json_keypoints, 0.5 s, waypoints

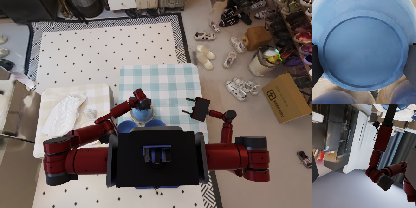R 358 -210 229, 37 92 -9, -91 34 -25, 77. L 391 100 113, 0 0 -100, -18 -98 0, 71. Camera -37 6 1328, 35 -1 -94, -3 -100 0
{"right": {"points": [313.7, -320.5, 240.1, 402.6, -226.3, 241.6, 314.3, -193.0, 217.3]}, "left": {"points": [391.2, 100.6, 233.5, 382.8, 55.3, 113.6, 398.8, 145.1, 113.3]}}

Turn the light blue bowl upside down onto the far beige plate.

{"right": {"points": [313.7, -320.6, 240.3, 402.9, -226.6, 241.8, 314.1, -193.1, 217.2]}, "left": {"points": [390.4, 100.9, 227.4, 385.4, 75.6, 107.5, 394.3, 125.7, 107.3]}}
